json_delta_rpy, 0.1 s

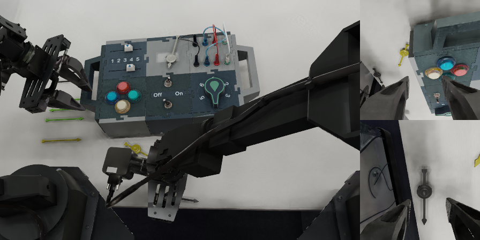R 57 88 55, 1 16 -99, 99 -14 -2, 40. L 218 258 147, -6 -41 -91, 99 -14 0, 39. Camera -105 6 706, 44 9 -90, 3 -100 -8

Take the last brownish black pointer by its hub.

{"right": {"position": {"x": -0.4, "y": 0.4, "z": -0.6}, "grip": 0.60}, "left": {"grip": 0.59}}
